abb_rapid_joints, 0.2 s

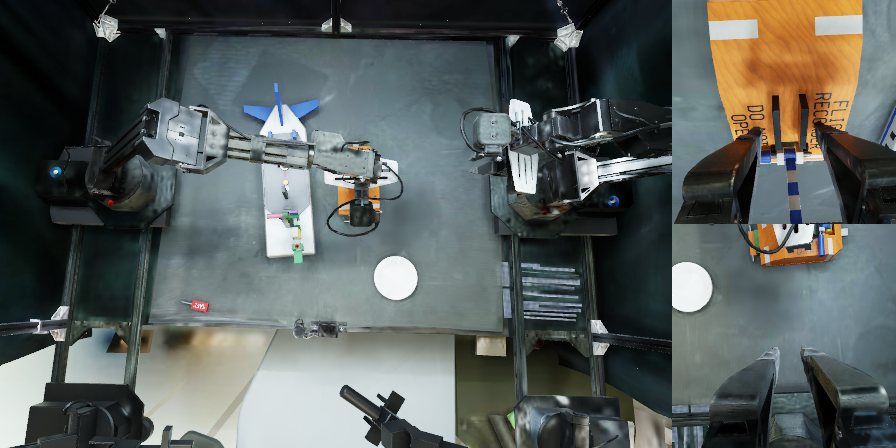R joints 1 -50 41 -1 70 3, -4 -262 257, 0 48 -88, 100 0 0, 17. L joints -2 42 -26 12 75 82, 37 -61 56, 20 1 -98, -5 100 0, 41. Camera -248 -16 963, 18 0 -98, 3 -100 0
T_ROB_R: MoveAbsJ [1.3,-50.3,40.7,-1.0,69.6,2.6], vmax, fine, tool0;
T_ROB_R: g_MoveTo 16.6;
T_ROB_L: MoveAbsJ [-1.7,41.9,-26.1,12.0,75.3,81.5], vmax, fine, tool0;
T_ROB_L: g_MoveTo 40.6;

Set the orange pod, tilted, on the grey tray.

T_ROB_R: g_MoveTo 15.9;
T_ROB_L: MoveAbsJ [-1.6,41.9,-25.7,12.0,75.1,81.5], vmax, fine, tool0;
T_ROB_L: g_MoveTo 0.0;
